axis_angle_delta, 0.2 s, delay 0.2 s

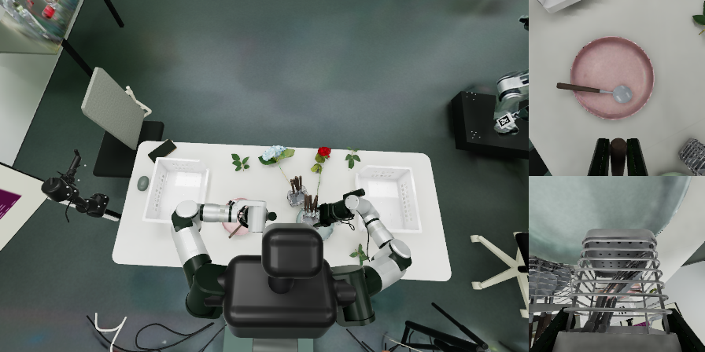R 305 -215 141, -9 66 -75, -96 15 25, 78. L 296 120 220, 20 21 -96, 87 -49 7, 14. Camera 49 44 1434, 35 0 -94, 1 -100 0

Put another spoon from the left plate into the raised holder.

right rotation: -0.44 0.09 -0.89 0.1; gripper: 3.6
left position: 3.5 -11.5 6.2; rotation: 0.14 -0.31 -0.94 38.0; gripper: 0.0
